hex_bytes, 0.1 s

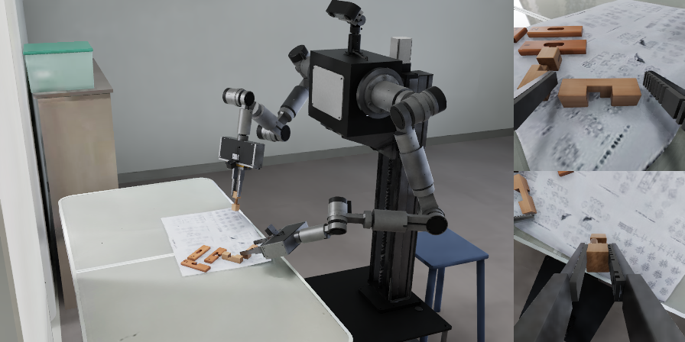R -68 719 1768, -12 97 -20, -73 5 68, 18. L -19 837 1603, -79 42 44, 49 0 87, 76. Camera 864, 0 34 94, 100 0 0

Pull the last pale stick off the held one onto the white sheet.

800800800800800800FFF83A8027CF8008008002E8
